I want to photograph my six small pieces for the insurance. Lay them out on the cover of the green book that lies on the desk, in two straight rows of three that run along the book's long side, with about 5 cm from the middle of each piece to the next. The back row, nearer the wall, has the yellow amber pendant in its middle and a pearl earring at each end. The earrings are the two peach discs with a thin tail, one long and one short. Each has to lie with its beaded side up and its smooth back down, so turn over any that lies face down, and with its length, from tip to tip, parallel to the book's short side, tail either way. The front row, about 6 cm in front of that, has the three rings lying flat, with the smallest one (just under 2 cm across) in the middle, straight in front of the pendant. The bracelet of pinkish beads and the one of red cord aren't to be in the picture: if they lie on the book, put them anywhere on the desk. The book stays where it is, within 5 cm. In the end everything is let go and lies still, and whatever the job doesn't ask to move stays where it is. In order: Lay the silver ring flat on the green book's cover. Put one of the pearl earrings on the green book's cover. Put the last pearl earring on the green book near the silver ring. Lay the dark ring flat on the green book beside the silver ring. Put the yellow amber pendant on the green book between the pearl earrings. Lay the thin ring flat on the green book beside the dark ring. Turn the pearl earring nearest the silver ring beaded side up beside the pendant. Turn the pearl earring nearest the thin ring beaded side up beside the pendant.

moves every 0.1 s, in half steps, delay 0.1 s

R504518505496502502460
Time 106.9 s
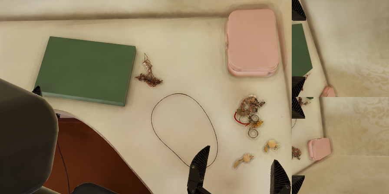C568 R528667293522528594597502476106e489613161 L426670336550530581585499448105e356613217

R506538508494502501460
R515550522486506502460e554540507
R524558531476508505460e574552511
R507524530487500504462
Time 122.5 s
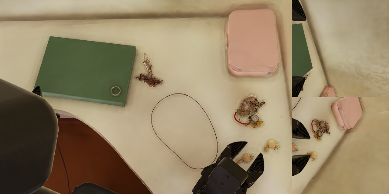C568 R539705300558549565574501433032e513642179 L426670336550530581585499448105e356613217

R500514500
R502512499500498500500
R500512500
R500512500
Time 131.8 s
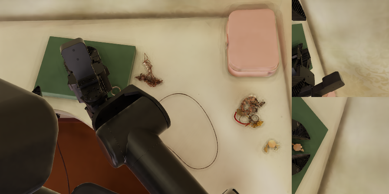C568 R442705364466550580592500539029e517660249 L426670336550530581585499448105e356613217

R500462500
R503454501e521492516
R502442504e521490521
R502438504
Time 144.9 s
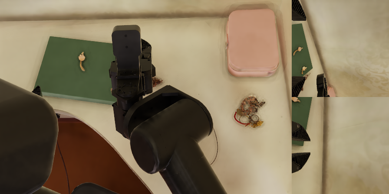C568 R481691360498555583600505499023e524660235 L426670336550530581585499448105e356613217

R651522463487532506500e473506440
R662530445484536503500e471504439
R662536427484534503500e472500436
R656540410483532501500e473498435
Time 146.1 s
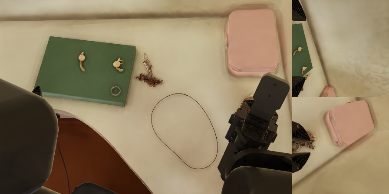C568 R546705324532574559588500452023e513659209 L426670336550530581585499448105e356613217

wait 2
R505504496
R508506494
R512506492
R512510492e529490486
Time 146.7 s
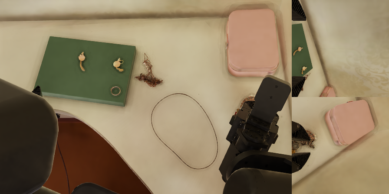C568 R547706323532574559588501452023e514659208 L426670336550530581585499448105e356613217

R512512492e535490485
R510512493
R505512496
R503514496
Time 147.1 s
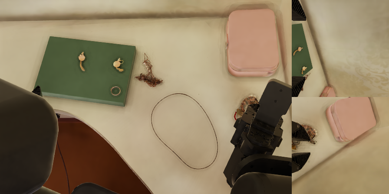C568 R549708322532574559588500452023e518657206 L426670336550530581585499448105e356613217

R503514496
R501514497e521492492
R501516497e523492493
R501512497
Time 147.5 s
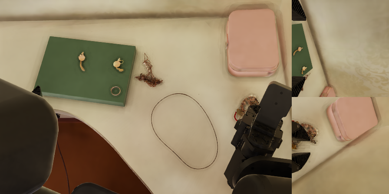C568 R549710322532574559588501452023e520657205 L426670336550530581585499448105e356613217

R499510498
R500510500
R502512499
R499510498
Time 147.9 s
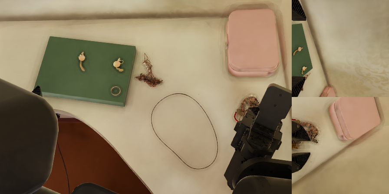C568 R549712322532574559588501452023e521656204 L426670336550530581585499448105e356613217

R499508498
R500506500e514496498
R502504499e514496498
hold
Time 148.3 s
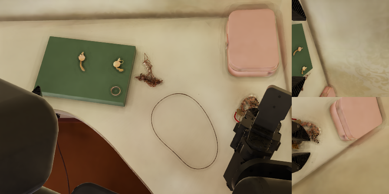C568 R549713322532574559588501452023e522656204 L426670336550530581585499448105e356613217

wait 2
R505500502
R511500504
R516500506
R518500505
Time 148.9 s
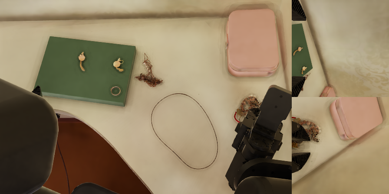C568 R550713322532574559588501452023e523656204 L426670336550530581585499448105e356613217

R512500507500500500495
R509500509500500500495
R505500506500500500494
R501500502500500500494
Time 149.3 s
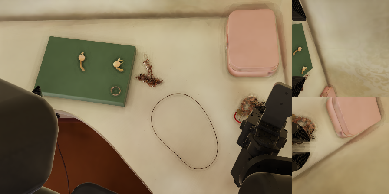C568 R553713324532574559588500452019e524656205 L426670336550530581585499448105e356613217

R500494500500500500494
R500488500500500500494
R503478501500500500494
R503470501500500500495
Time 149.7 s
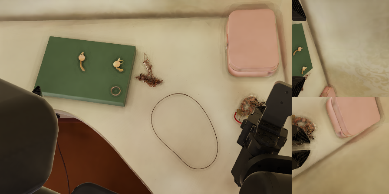C568 R552712323532574559588500452013e524656206 L426670336550530581585499448105e356613217

R504478503502500499495
R502490504502500499495
R501498502500500500495
hold
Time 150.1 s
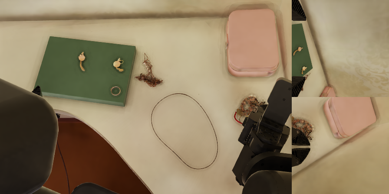C568 R553709324532574559588501452002e524656206 L426670336550530581585499448105e356613217

hold
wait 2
R499502503500500500510
R498504505500500500510
R496510506500500500508
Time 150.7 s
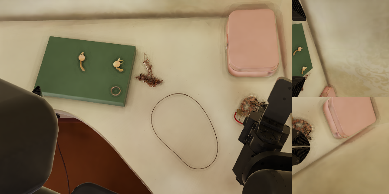C568 R553709324532574559588501452003e524656206 L426670336550530581585499448105e356613217

R498514505
R497514504
R498512501
R500510500
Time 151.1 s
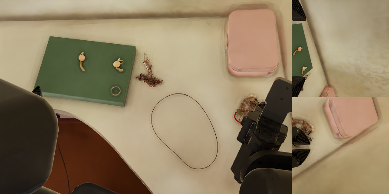C568 R552711325532574559588501452008e524656207 L426670336550530581585499448105e356613217

R500510500
R500508500
R499506498
R500504500499500498495
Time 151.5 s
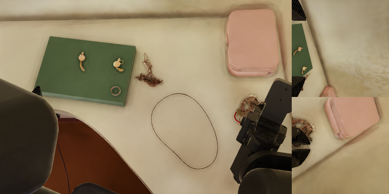C568 R552713325532574559588501452008e524656207 L426670336550530581585499448105e356613217

R500502500499500498495
R500502500500500500495
hold
hold
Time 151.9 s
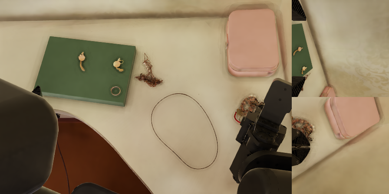C568 R552713325532574559588500452002e524656207 L426670336550530581585499448105e356613217

hold
R499494498500500500506
R499488498
R500484500
R500484500
R500484500
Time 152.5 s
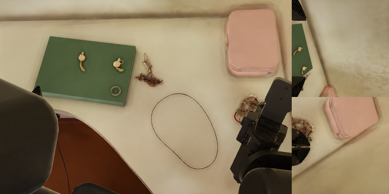C568 R552711325532574559588500452002e524656207 L426670336550530581585499448105e356613217

R501486502e510498502
R501492502e510498502
R502496504
R497498504
